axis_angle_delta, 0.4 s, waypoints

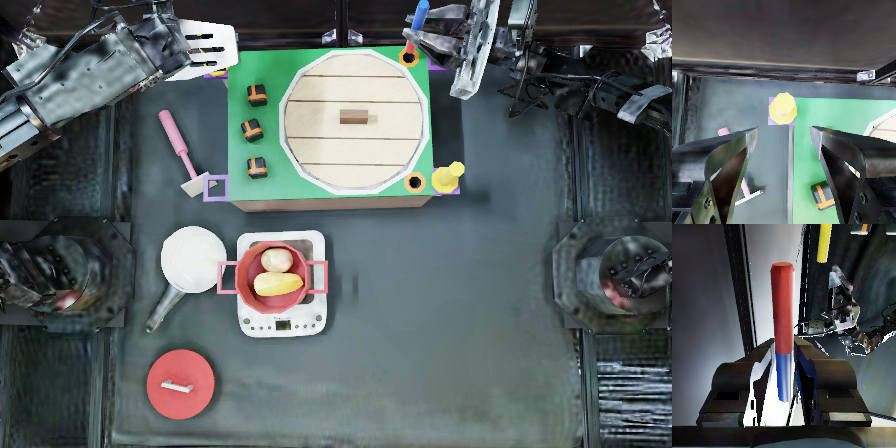R 344 -106 227, 24 96 17, -97 25 -1, 12. L 305 202 235, 49 1 -87, 6 -100 2, 43. Camera -1 0 851, 11 1 -99, 0 -100 -1

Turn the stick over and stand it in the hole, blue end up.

right position: 0.0 -0.1 -1.5; rotation: 0.36 0.93 0.01 1.2; gripper: 0.0
left position: 0.0 0.0 -0.1; rotation: 0.11 -0.97 0.23 0.3; gripper: 4.4
